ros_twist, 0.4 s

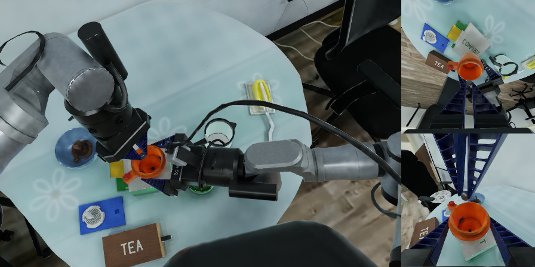R 374 86 188, 36 89 -28, 93 -37 0, 86. L 373 92 259, -13 -12 -98, 63 -78 1, 15. Camera 148 7 867, 37 -9 -92, -23 -97 0

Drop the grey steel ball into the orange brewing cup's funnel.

right_twist: {linear: {x: 0.000, y: 0.000, z: 0.001}, angular: {x: 0.00, y: 0.00, z: 0.00}}
right_gripper: {position: 0.072}
left_twist: {linear: {x: 0.003, y: 0.000, z: -0.033}, angular: {x: 0.00, y: 0.02, z: 0.02}}
left_gripper: {position: 0.000}
